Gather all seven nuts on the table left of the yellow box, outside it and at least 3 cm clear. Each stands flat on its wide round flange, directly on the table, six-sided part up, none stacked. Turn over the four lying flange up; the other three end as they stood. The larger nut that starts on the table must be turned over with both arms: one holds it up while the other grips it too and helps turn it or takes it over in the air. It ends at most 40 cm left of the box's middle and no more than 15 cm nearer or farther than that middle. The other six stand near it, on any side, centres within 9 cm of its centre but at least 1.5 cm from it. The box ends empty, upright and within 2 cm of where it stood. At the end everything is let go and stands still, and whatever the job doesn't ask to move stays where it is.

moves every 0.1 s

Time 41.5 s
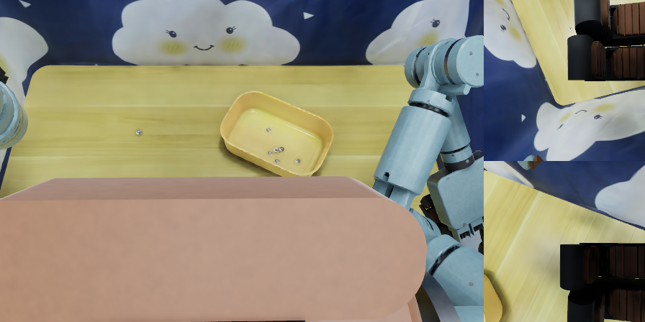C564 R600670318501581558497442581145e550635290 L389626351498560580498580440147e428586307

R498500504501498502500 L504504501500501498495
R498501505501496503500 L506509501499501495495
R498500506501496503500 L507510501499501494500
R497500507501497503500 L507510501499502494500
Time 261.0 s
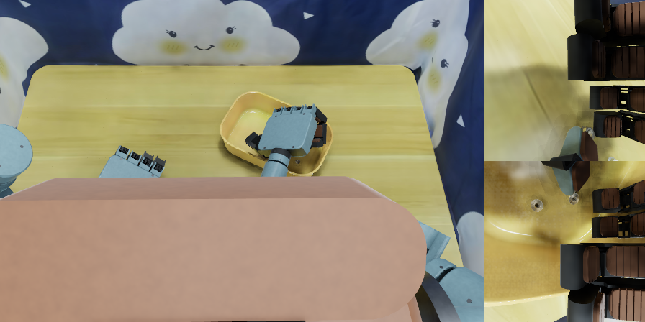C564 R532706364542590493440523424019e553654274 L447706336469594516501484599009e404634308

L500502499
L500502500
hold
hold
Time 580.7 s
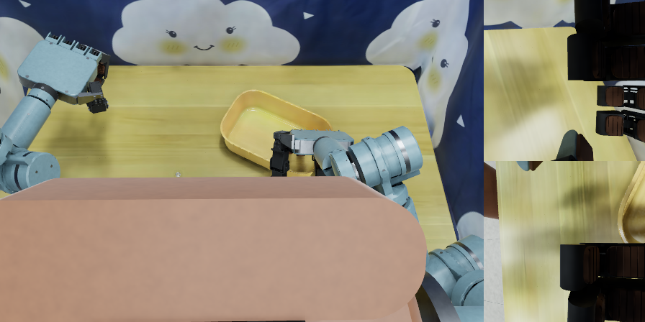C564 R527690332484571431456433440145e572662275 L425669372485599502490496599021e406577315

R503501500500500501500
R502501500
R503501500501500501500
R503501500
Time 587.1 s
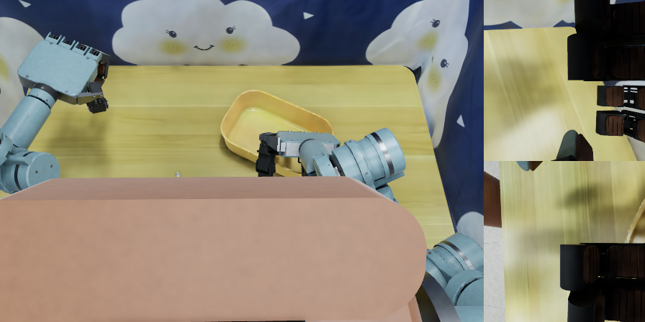C564 R520689330483571432458432440145e568661275 L425669372485599502490496599021e406577315

R498499500
R497499500
R498499501
R498499500
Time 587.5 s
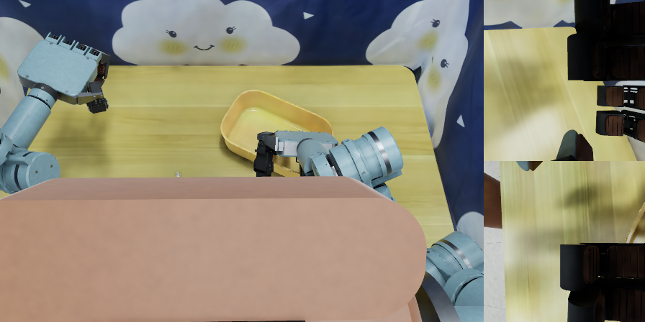C564 R519688330483571432457432440145e567660275 L425669372485599502490496599021e406577315

hold
R498497500
R498494501
R499496500
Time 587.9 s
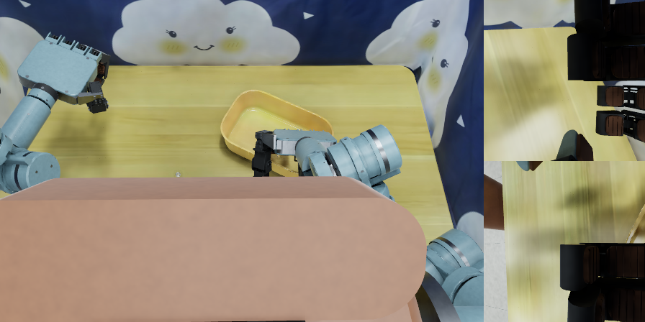C564 R518687330483571432457432440145e566660275 L425669372485599502490496599021e406577315

hold
hold
hold
R501502500502500500500
R502505499503500499500
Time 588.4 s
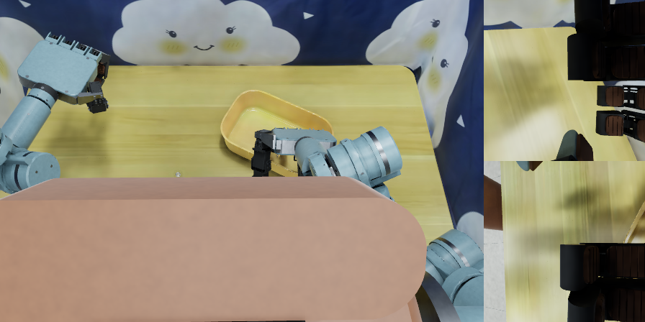C564 R517686330483572433458433439145e566660275 L425669372485599502490496599021e406577315

R503506497503499499500
R503505498503499499500
R503505498
R502503499502500499500
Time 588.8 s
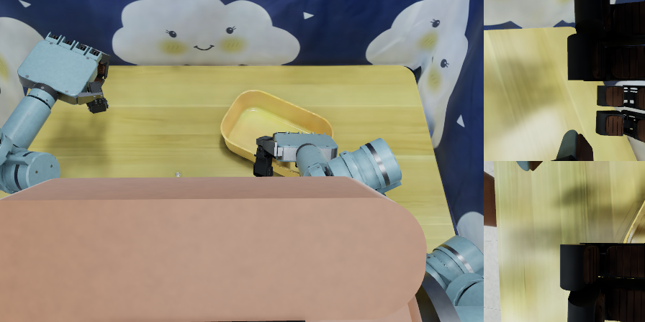C564 R519689330485575436457437436145e568662273 L425669372485599502490496599021e406577315

R501503499
R501504499502500500500
R502503499
R502503499501500499500
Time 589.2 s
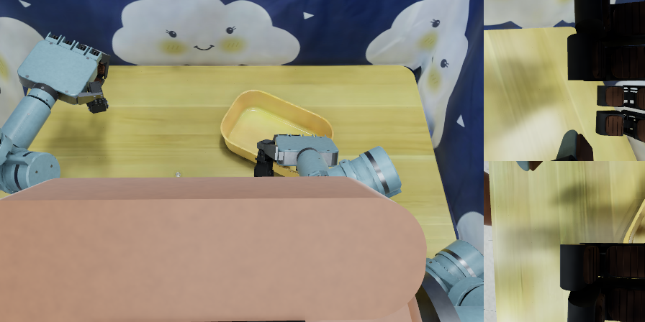C564 R519690329485577438457438434145e569663271 L425669372485599502490496599021e406577315

R502503499
R501502499501499500500
R501502500502499500500
R502502499
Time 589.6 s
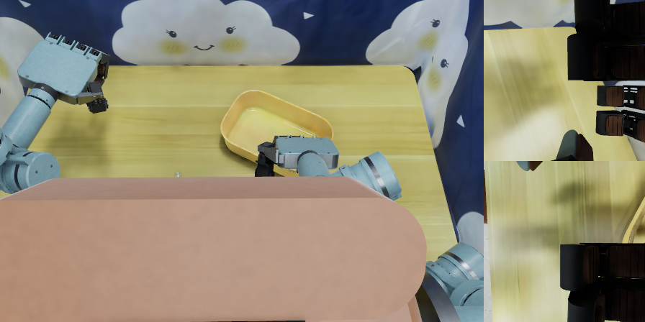C564 R520691329486578439457440433145e571664270 L425669372485599502490496599021e406577315

R501502499501500499500
R501502499
R501502499501500500500
R501502500
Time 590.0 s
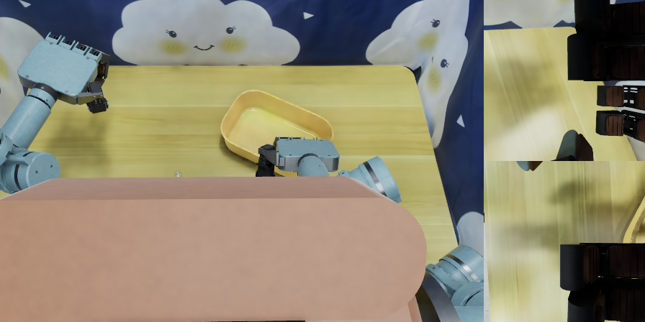C564 R520692329486579441457441432145e572664269 L425669372485599502490496599021e406577315

R501502500
R500502500
R500503500
R500502500
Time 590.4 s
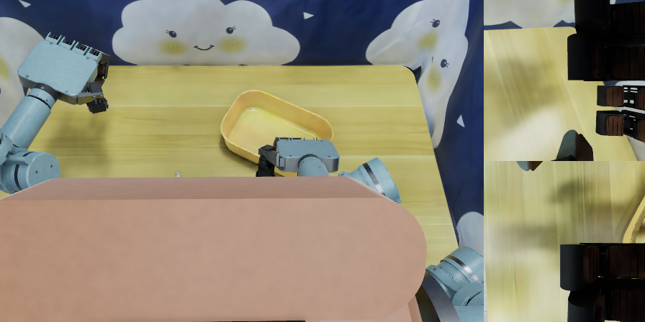C564 R520692329486580441457442431145e572665268 L425669372485599502490496599021e406577315

hold
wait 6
R500501499
R500501498
R500501497
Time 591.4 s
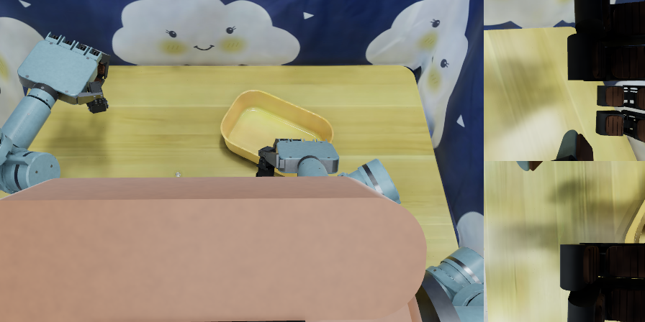C564 R520693328486579441457441432145e572665268 L425669372485599502490496599021e406577315

R500501498
R500501499
R500502500
hold
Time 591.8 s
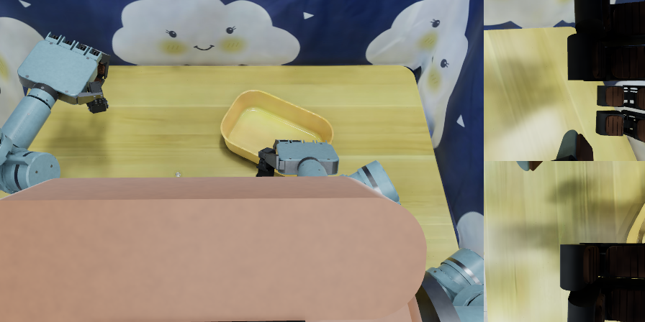C564 R520693328486579441457441431145e572665268 L425669372485599502490496599021e406577315

hold
R500501500
R500502500
hold
R500501500
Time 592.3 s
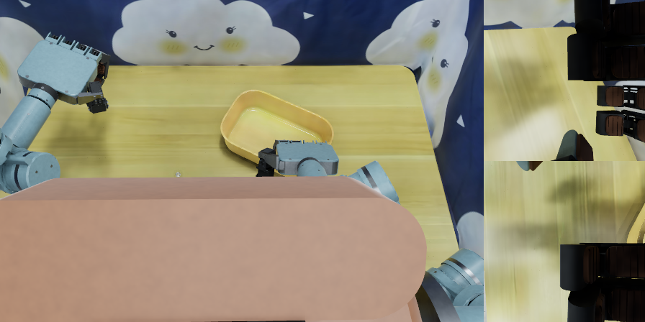C564 R520694328486579441457441431145e573665268 L425669372485599502490496599021e406577315

R500501500
R500502500
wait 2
R500501500
hold
R500501500
R500502500
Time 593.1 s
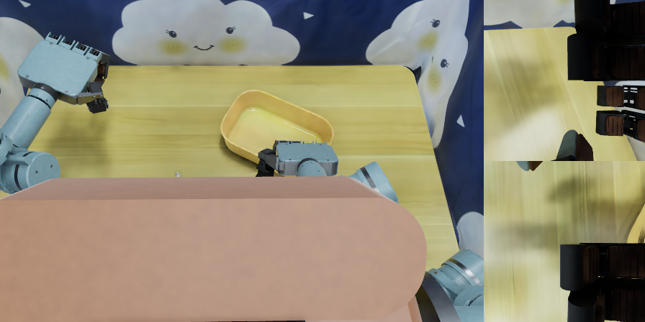C564 R520695328486580441457442431145e573665267 L425669372485599502490496599021e406577315

R500500500
R500500500
R500500500
hold
R498500500
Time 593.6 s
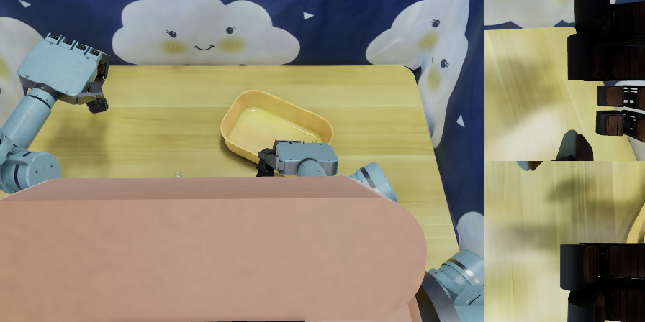C564 R520695328486580441457442431145e573665267 L425669372485599502490496599021e406577315

R497500501
R498500501
R498500501
R498500501
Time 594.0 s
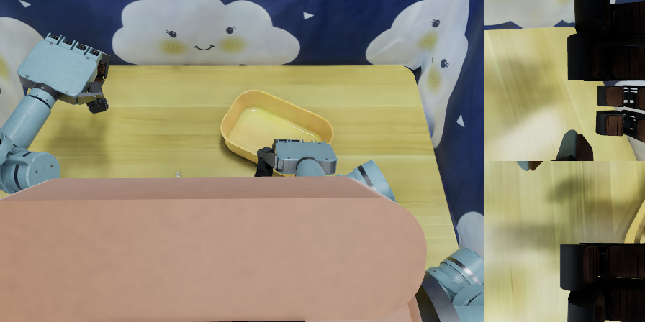C564 R520695329486580441456442431145e572665268 L425669372485599502490496599021e406577315

R498500501
R499500502
R499500502
R498500501
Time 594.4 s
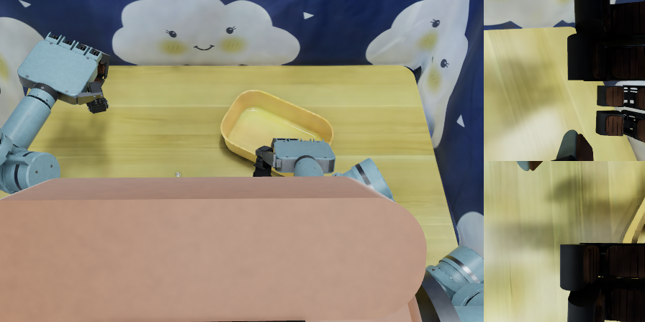C564 R519695330486580441456442431145e572665268 L425669372485599502490496599021e406577315

R498501501
R499501502
R499500501
R499500501
